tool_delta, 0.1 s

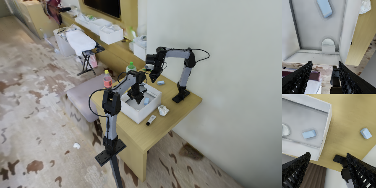R 117 820 1084, -10 99 -1, 46 5 89, 86. L -41 847 853, -1 100 7, 75 6 -66, 63. Camera 1040, 0 67 74, 100 0 0

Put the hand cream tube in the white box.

R500500500 L508523465502509495491
